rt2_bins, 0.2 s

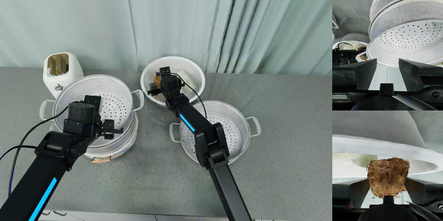R 681 9 116, 84 27 -47, -29 96 3, 66. L 348 196 306, 65 -5 -76, 8 100 0, 40. Camera -5 -17 949, 54 1 -84, 0 -100 -1

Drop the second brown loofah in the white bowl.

0 129 129 126 128 126 128 1 128 128 128 128 128 128 133
